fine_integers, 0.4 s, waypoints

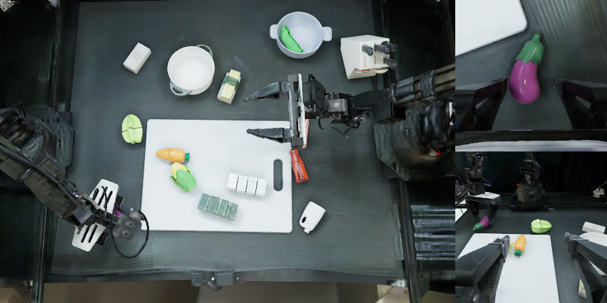R 16 -59 189, -1 100 -4, 100 1 1, 61. L -180 263 24, -7 -14 -99, -93 37 2, 56. Camera -281 -12 1048, 25 0 -97, -2 -100 -1
1585,-5885,18862,-12251,-12499,-11873,6099,-17957,26280,2359,16803,-24873,1101,5570

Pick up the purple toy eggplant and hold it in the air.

1585,-5885,18861,-12251,-12499,-11873,6099,-17327,26485,2009,16936,-24875,1163,4728
